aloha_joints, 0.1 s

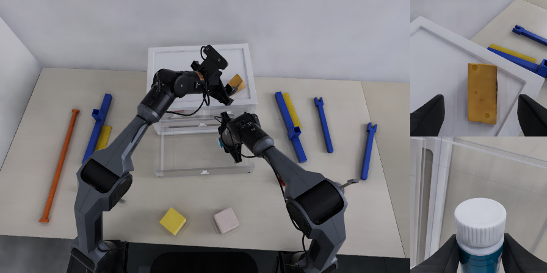R joints 27 111 -84 -2 52 105, 368 -61 120, 23 11 -97, -91 -32 -26, 36. L joints -33 120 -121 -22 48 29, 478 -43 295, 49 -59 -63, -77 -64 0, 64. Camera 10 -6 937, 41 2 -91, 5 -100 0
[-0.575, 2.100, -2.103, -0.382, 0.844, 0.510, 0.65, 0.466, 1.937, -1.472, -0.040, 0.915, 1.839, 0.37]

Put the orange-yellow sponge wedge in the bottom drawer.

[-0.576, 2.100, -2.104, -0.382, 0.846, 0.508, 0.66, 0.473, 1.927, -1.426, -0.041, 0.876, 1.849, 0.00]
